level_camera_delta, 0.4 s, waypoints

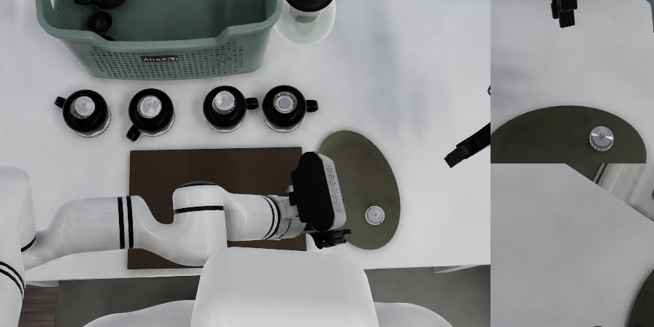R 330 900 239, -24 96 -15, -82 -29 -50, 28. L 144 938 148, 60 79 12, 20 0 -98, 38. Camera 1014, 0 97 24, 100 0 0

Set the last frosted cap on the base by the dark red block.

R497499501500500501499 L561533511500500500501
